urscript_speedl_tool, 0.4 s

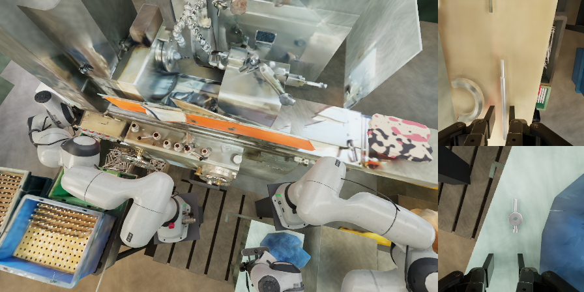R 145 1108 -235, -1 100 -1, 99 1 10, 33. L -909 1084 562, -24 96 14, -19 10 -98, 22. Camera 1059, -2 94 33, 100 2 0

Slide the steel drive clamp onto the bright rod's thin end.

speedl(in_tool([0.069, 0.012, -0.006, 0.00, 0.02, -0.02]), a=5) # right
rq_move(160) # right
speedl(in_tool([0.000, 0.000, 0.000, 0.00, 0.00, 0.00]), a=5) # left
rq_move(195) # left
